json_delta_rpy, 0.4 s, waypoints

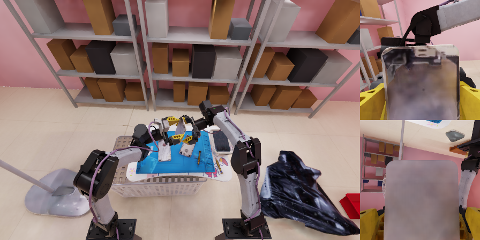R 386 -8 239, -24 91 -33, -94 -30 -15, 93. L 376 3 288, 25 -95 16, -95 -28 -15, 78. Camera -103 13 897, 66 -2 -75, -1 -100 2

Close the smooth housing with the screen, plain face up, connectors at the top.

{"right": {"position": {"x": 0.2, "y": 0.5, "z": -0.7}, "rotation": {"roll": -0.2, "pitch": -0.4, "yaw": 0.5}, "grip": 0.89}, "left": {"position": {"x": -0.1, "y": 0.0, "z": -0.8}, "rotation": {"roll": 0.4, "pitch": 0.4, "yaw": 0.6}, "grip": 0.78}}
